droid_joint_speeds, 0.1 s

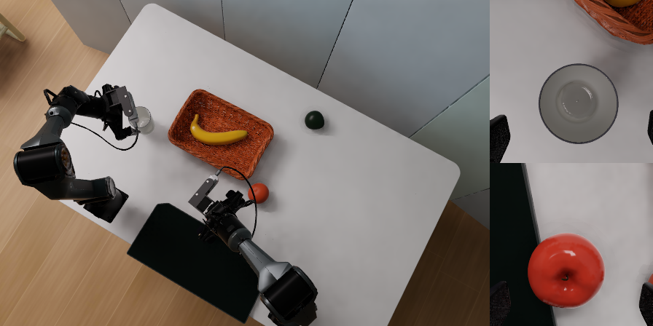R joints 73 99 -55 -4 44 -7, 115 -8 107, 5 13 -99, 99 -15 3, 99. L joints 41 80 -35 -35 46 103, 233 366 127, 33 -30 -90, -66 -75 1, 99. Camera 34 -137 1391, 19 11 -98, 50 -86 0

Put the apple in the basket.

[0.02, 0.20, 0.19, -0.05, -0.40, 0.35, 0.00, 0.00, 0.00, 0.00, 0.00, 0.00, 0.00, 0.00]
